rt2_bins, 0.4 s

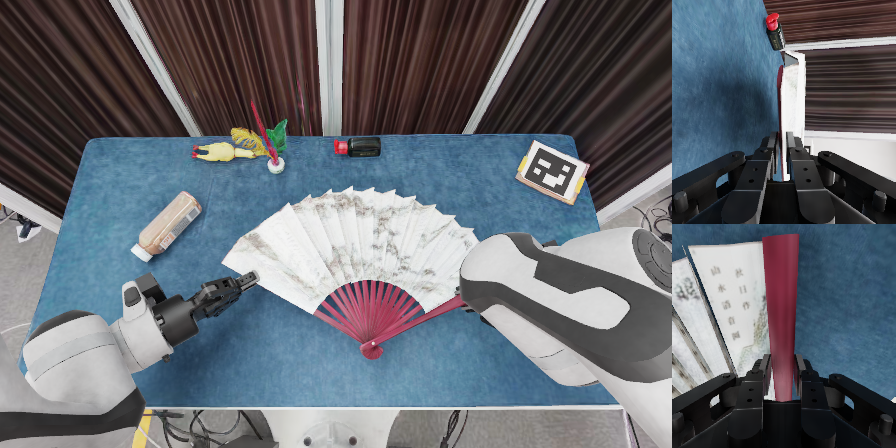R 403 -221 97, 7 28 -96, -89 -42 -19, 21. L 406 172 113, 60 -77 -20, 10 -18 98, 7. Camera 242 1 779, 39 3 -92, 6 -100 -1

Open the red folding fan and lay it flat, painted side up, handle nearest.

0 119 123 128 127 130 112 255 123 131 129 129 128 135 254
